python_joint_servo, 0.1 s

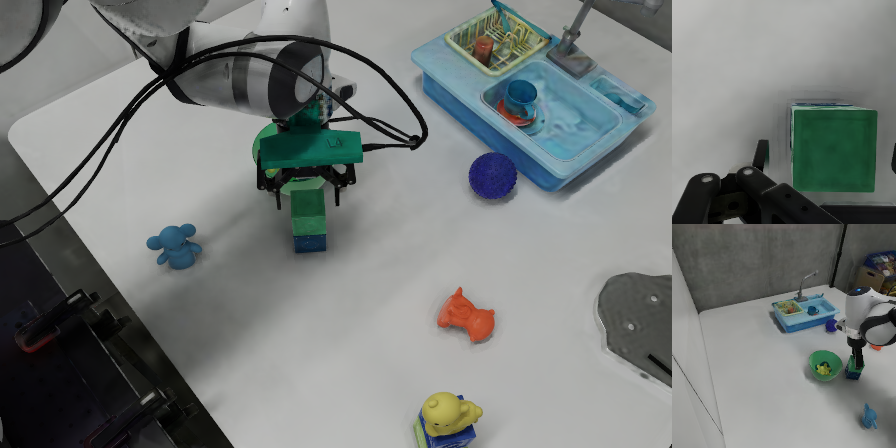R joints -4 43 8 -110 -27 138 -26, 563 14 98, -16 -20 -97, -78 62 0, 88. Camera 251 -391 826, 37 40 -84, 74 -68 0
arm.servo_j([-0.074, 0.746, 0.148, -1.914, -0.476, 2.409, -0.448])
arm.gripper.move(0.088)

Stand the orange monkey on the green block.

arm.servo_j([-0.104, 0.677, 0.172, -1.869, -0.358, 2.270, -0.438])
